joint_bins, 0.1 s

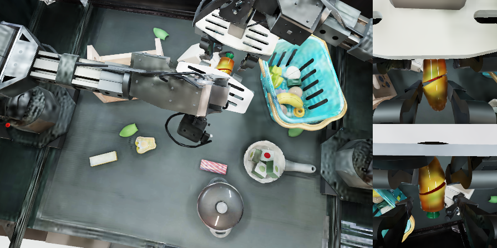R joints -21 16 -20 1 92 85, 148 -46 234, 2 1 -100, 26 96 1, 62. L joints -1 23 -22 33 81 101, 114 -40 225, 53 -14 -84, -27 -96 -1, 35. Camera -128 -4 720, 24 4 -97, 17 -99 0

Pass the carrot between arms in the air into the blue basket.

128 128 128 128 128 128 255 128 128 128 128 128 128 0
